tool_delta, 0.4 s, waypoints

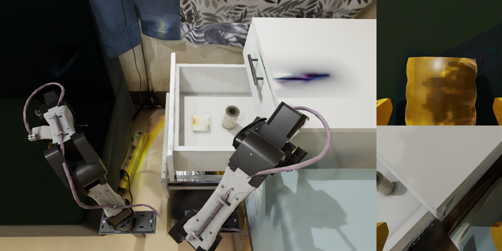R 256 521 293, 51 70 50, 70 -1 -71, 93. L -476 765 400, -44 89 -11, -32 -4 95, 92. Camera 1164, 2 84 55, 100 -2 0

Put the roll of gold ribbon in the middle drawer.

R500500500500500500501 L488495519504497506486
